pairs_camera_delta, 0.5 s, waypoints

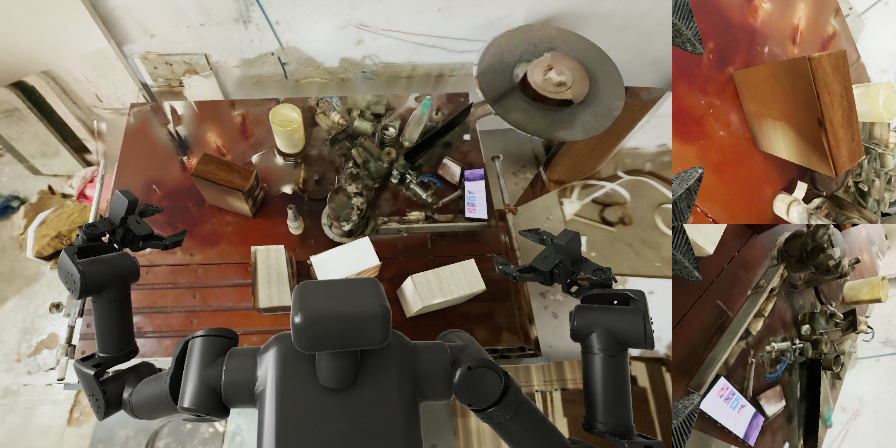R 428 46 1002, -48 -35 80, 78 -59 21, 95. L -433 -12 1064, 44 -24 86, 78 58 -24, 95. Camera 1156, -1 -38 -93

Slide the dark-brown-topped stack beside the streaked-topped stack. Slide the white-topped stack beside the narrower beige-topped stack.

R: position x=-50 y=+14 z=-46 rotation rx=-3.5 ry=-3.4 rz=-17.4 | L: position x=+14 y=-35 z=-9 rotation rx=-5.4 ry=+0.3 rz=+14.9
